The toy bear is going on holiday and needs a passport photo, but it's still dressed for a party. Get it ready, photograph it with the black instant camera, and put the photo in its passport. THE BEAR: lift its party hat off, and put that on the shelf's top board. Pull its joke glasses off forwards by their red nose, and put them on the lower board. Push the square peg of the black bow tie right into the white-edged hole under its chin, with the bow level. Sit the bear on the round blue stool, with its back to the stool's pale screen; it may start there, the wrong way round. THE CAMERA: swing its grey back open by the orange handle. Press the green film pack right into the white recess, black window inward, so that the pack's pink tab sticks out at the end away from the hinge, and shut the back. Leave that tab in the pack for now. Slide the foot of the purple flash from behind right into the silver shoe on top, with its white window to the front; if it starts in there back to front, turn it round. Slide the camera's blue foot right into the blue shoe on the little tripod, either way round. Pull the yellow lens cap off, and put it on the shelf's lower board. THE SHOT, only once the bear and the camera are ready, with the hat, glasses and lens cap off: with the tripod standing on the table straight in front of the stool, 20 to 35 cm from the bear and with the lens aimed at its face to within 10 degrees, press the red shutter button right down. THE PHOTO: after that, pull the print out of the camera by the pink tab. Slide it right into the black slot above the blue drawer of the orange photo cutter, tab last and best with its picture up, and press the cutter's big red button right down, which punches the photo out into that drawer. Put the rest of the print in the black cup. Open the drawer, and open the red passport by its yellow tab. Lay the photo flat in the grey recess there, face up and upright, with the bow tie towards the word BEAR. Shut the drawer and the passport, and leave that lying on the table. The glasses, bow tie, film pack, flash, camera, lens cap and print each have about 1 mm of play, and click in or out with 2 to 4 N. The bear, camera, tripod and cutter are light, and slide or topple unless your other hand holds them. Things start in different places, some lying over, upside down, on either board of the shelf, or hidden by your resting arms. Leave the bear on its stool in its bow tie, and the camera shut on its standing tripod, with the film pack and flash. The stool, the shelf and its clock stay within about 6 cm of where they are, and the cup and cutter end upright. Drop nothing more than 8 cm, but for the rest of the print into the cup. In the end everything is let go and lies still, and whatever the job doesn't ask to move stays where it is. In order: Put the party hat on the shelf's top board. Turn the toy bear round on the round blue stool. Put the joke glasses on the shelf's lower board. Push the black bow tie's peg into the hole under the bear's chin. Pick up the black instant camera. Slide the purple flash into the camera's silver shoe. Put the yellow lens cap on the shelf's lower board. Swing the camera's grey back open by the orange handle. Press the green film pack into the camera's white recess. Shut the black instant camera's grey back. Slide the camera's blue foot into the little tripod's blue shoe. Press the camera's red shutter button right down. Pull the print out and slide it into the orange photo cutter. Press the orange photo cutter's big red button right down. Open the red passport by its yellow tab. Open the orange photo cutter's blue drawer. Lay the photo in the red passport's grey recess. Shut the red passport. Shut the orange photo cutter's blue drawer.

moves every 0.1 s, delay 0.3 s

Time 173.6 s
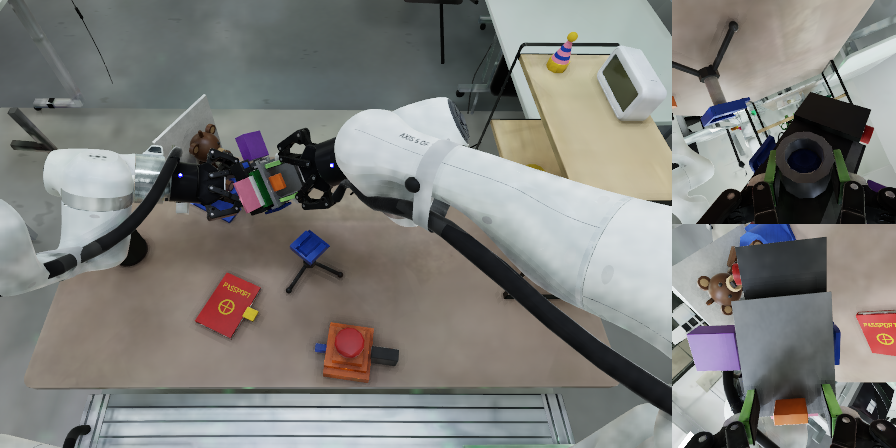C557 R470653370423561516537564433060e584586266 L463668380590538519495466594047e396584264

R495502500501501499500
R494503501502501498500
R492505500502501498500
R495503500
hold
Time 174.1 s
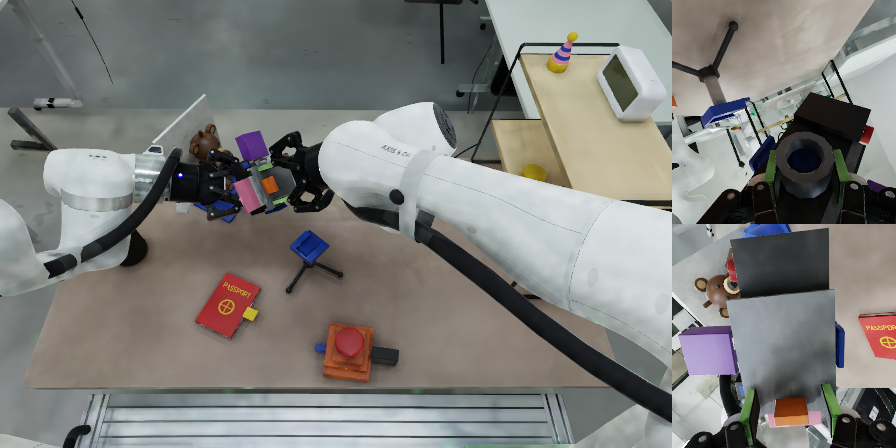C557 R468654370425563519537565433060e583586267 L463668380590538519495466594047e396584264

hold
hold
R511491497
R522481495
R520483494
R505493485502501494500 L498501501
